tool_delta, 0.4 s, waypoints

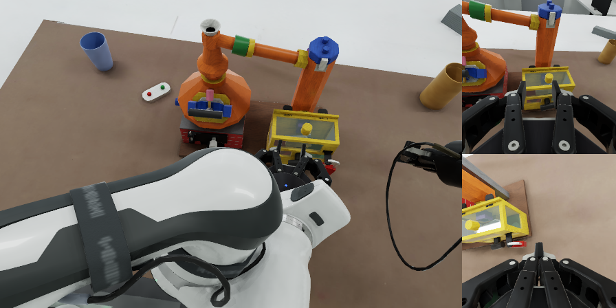R 352 530 267, -14 84 52, 92 31 -26, 0. L 114 475 255, 25 44 86, 97 -7 -25, 39. Camera 763, 1 89 46, 100 -1 0

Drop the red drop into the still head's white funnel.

R498501499500500499500 L530401518509452478501
